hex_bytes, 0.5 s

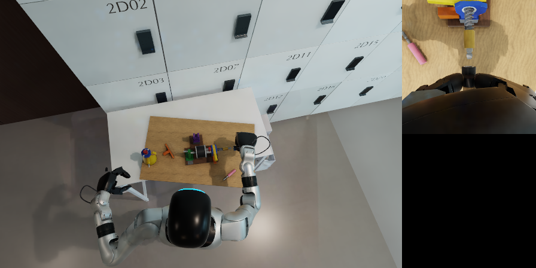R 189 1088 363, -26 97 -2, -12 -1 99, 13, tips -26 76 133, -25 95 126, -55 42 57. L -294 1047 189, 81 56 14, -15 -2 99, 29, tips 27 63 128, 31 101 127, 56 43 50. Camera 1181, 1 93 36, 100 -1 0

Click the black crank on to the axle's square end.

83F7FC804800800800FFF800800800800800800800800800800800800800800800A36800800800800800800800800800
